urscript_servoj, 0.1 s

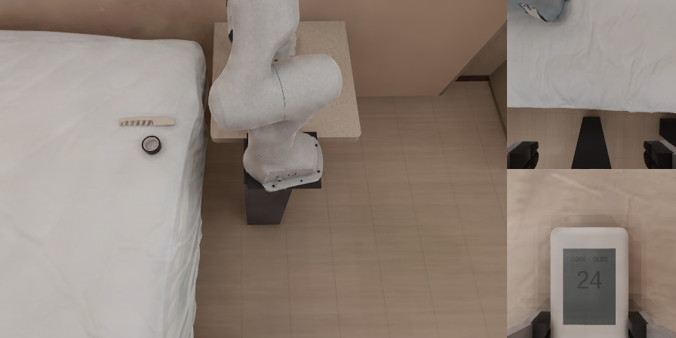R joints -74 34 -5 -147 99 176 -132, -26 -648 22, 2 0 -100, 0 -100 0, 51. L joints 0 -39 1 -160 0 119 44, 320 331 361, -2 0 -100, 3 -100 0, 78. Camera 47 38 936, -1 -36 -93, -100 1 0
servoj([-1.2973, 0.5852, -0.0855, -2.5632, 1.7316, 3.0785, -2.3109]) # right
rq_move(89) # right
servoj([0.0063, -0.6838, 0.0136, -2.7841, 0.0068, 2.0758, 0.7696]) # left
rq_move(0) # left

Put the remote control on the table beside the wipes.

servoj([-1.2975, 0.5967, -0.0844, -2.5564, 1.7310, 3.0931, -2.3112]) # right
rq_move(103) # right
